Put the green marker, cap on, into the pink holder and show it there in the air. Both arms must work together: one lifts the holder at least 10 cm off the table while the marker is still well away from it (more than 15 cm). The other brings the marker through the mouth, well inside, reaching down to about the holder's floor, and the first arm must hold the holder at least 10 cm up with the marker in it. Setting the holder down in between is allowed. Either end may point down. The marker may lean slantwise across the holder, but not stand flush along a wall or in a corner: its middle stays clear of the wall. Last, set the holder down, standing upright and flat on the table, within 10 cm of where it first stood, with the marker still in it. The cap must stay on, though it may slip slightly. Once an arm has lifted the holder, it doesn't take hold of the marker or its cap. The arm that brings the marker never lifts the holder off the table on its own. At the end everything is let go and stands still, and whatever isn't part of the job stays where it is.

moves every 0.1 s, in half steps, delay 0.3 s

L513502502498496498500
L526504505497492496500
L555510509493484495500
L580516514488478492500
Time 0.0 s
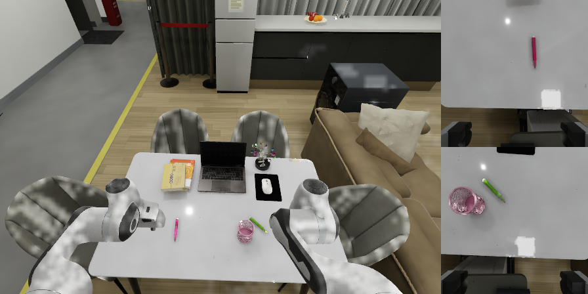C545 R571706341501600498600499501079e570621226 L423708343499600499600501498077e424624228

L585520517486476493500
L590526522484476491495
L593528526482474491495
L597532527482472489500
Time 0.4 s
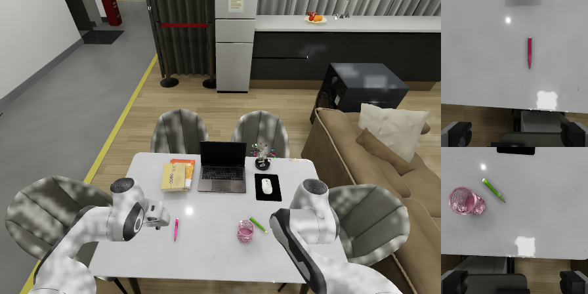C545 R571706341501600498600499501079e570621226 L430708343502600498600499506077e424623229

L579526525484478493500
L579530525486478493500
L583530526486476491500
L593534526486474491500
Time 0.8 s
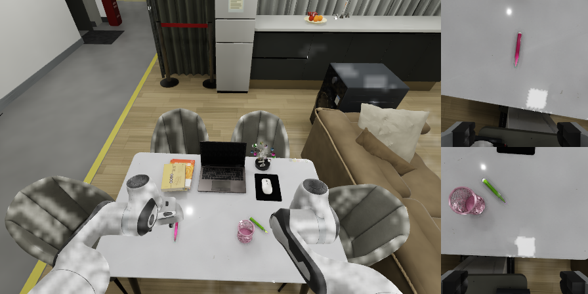C545 R571706341501600498600499501079e570621226 L443711345506599492598495518071e424621236

L578530523488480492500
L580534524488480492496
L587536525488478490500
L595538526486474491500
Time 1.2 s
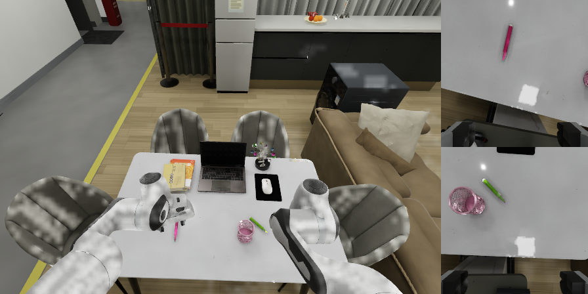C545 R571706341501600498600499501079e570621226 L452714347511599488596493528071e425619243

L578534521488478492500
L582536522486478493500
L584538524486476491500
L595542524486474491500
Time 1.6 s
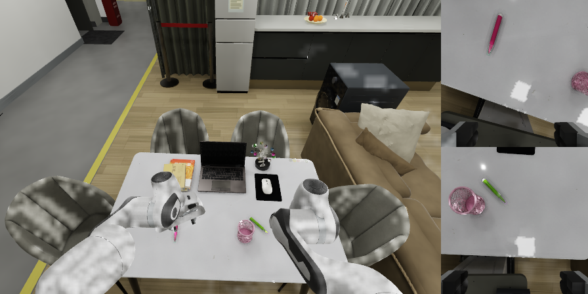C545 R571706341501600498600499501079e570621226 L465718349516597485591491539066e427617252

L580536521488480492500
L582540520488478492496
L586542521486476491500
L594546522486472491500
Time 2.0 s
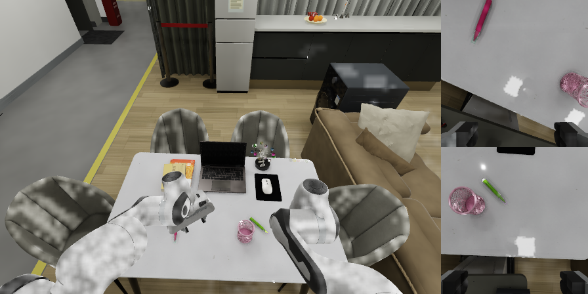C545 R571706341501600498600499501079e570621226 L476722351522596482586490550066e429617260

L577540519488478492500
L582544520486478493500
L586546519486474491500
L594550522485470489500
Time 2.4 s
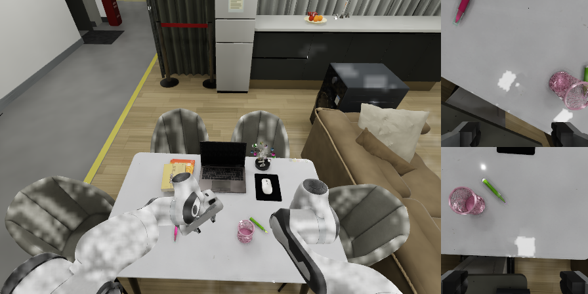C545 R571706341501600498600499501079e570621226 L487726353527594480580489559061e431617269

L579544517488476490500
L579548517486476491495
L583550516483472489495
L591554518483468489500
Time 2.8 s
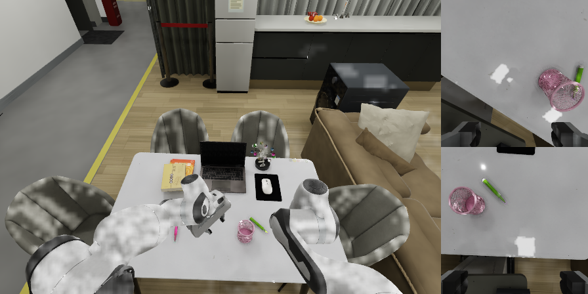C545 R571706341501600498600499501079e570621226 L498731355534592479572489569061e434619277

L572546514488476492500
L574552513486474491500
L576554513483470489500
L576554513483468489500
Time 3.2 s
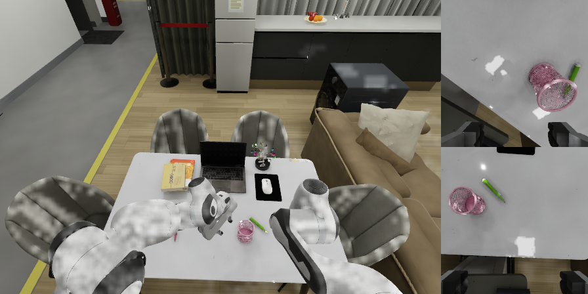C545 R571706341501600498600499501079e570621226 L507736356540589478563490577056e437621285

L571554510483468489495
L563552510486470491495
L553546508488474490500
L542538508488478492500
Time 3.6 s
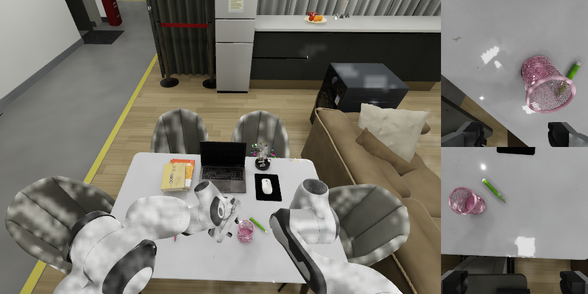C545 R571706341501600498600499501079e570621226 L516741357547586479552493585056e441624293

L532528506493484493500
L527524505493486495500
L525522503493486495500
L525524503493486495500
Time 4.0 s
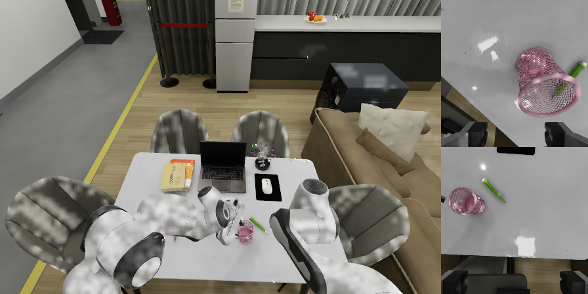C545 R571706341501600498600499501079e570621226 L524748358553582480540496591050e444628299

L525526501493484495500
L523524501495486497500
L521524502495488497500
L521522502495488497500
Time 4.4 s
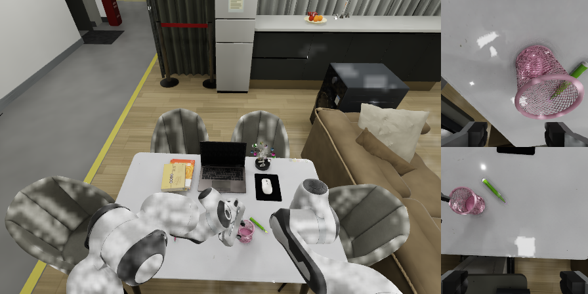C545 R571706341501600498600499501079e570621226 L526750358556581481535498594050e445630301

L517518503495492497500
L515516503497494496500
L513512503498494498500
L513512502
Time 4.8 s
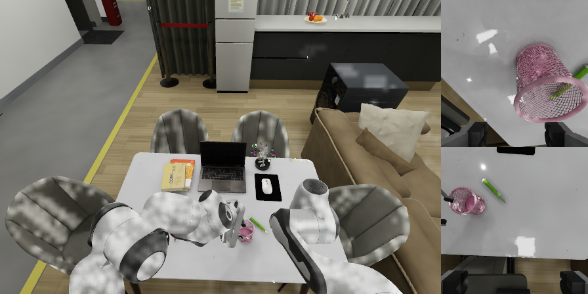C545 R571706341501600498600499501079e570621226 L527751358557580482531499595050e445631302

L513512502
L513512502
L511510502
L507508503
